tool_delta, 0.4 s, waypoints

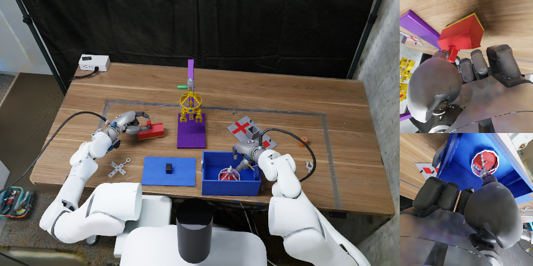R 154 1158 703, -34 94 0, -2 -1 -100, 35, tips 9 -137 239, 13 -186 243, 17 -136 140, 37 -141 133, 51 -143 120. L -207 1205 928, 74 65 20, -24 -3 97, 17, tips -34 150 235, -33 174 236, -8 145 143, 13 145 141, 30 153 122. Camera 1292, 1 81 59, 100 -1 0

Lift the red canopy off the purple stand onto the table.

R500500500500500500501 L509499508500500500483i500500500
